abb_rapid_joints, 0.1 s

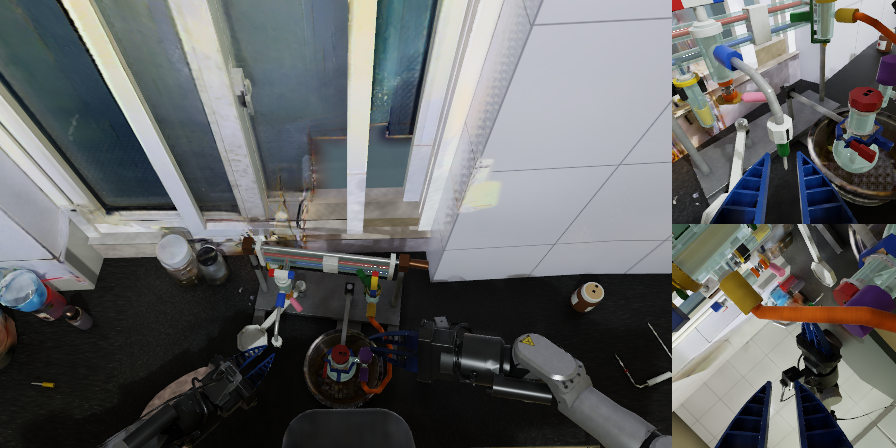R joints -18 -84 38 -118 9 -37 106, 311 -87 272, 23 95 -23, -67 -2 -75, 18. L joints 16 74 -29 -131 64 -11 118, 318 139 182, 68 -69 -25, -72 -69 -7, 21. Camera 45 -24 1316, 45 1 -89, -1 -100 -2
T_ROB_R: MoveAbsJ [-17.9,-84.5,37.8,-118.0,9.0,-37.3,105.9], vmax, fine, tool0;
T_ROB_R: g_MoveTo 18.2;
T_ROB_L: MoveAbsJ [15.9,74.3,-28.9,-131.3,63.7,-10.8,118.2], vmax, fine, tool0;
T_ROB_L: g_MoveTo 20.6;

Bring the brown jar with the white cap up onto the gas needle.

T_ROB_R: MoveAbsJ [-7.2,-95.6,28.8,-121.0,-3.1,-28.1,96.6], vmax, fine, tool0;
T_ROB_R: g_MoveTo 18.4;
T_ROB_L: g_MoveTo 21.9;
